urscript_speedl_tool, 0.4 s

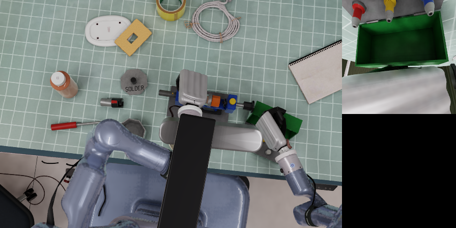R 335 1286 236, 46 61 64, -81 0 58, 0, tips -11 85 138, -27 100 135, -27 76 81, -46 82 80, -63 89 75. L 70 1213 282, 19 98 6, 16 -9 98, 49, tips 14 59 145, 28 124 143, 26 80 79, 43 82 74, 61 89 69. Camera 1386, 0 98 18, 100 0 0

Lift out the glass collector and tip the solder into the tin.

speedl(in_tool([0.000, 0.000, 0.000, 0.00, 0.00, 0.00]), a=5) # right
rq_move(255) # right
set_thumb([0.000, 0.000, 0.000]) # right
set_index([0.000, 0.000, 0.000]) # right
set_middle([0.000, 0.000, 0.000]) # right
set_ring([0.000, 0.000, 0.000]) # right
set_little([0.000, 0.000, 0.000]) # right
speedl(in_tool([0.003, -0.003, 0.037, 0.00, 0.00, 0.00]), a=5) # left
rq_move(114) # left
set_thumb([0.000, 0.000, 0.000]) # left
set_index([0.000, 0.000, 0.000]) # left
set_middle([0.000, 0.000, 0.000]) # left
set_ring([0.000, 0.000, 0.000]) # left
set_little([0.000, 0.000, 0.000]) # left
